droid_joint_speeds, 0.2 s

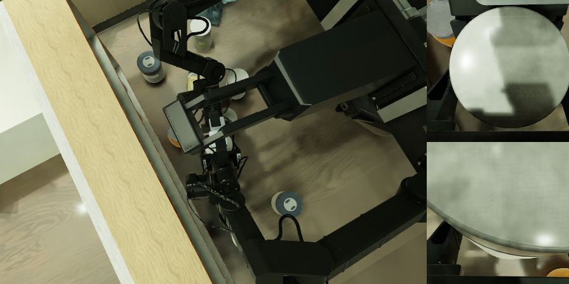R joints 39 103 -47 -63 16 -64, 308 5 198, 28 82 -50, 95 -32 0, 82. L joints -52 93 -82 13 8 88, 310 12 252, -20 -61 -77, -95 31 0, 82. Camera 382 118 1055, -8 -16 -98, -89 46 0

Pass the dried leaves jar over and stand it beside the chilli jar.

[-0.02, -0.01, -0.01, 0.04, 0.03, -0.01, 0.41, 0.00, 0.00, 0.00, 0.00, 0.01, 0.00, 0.42]
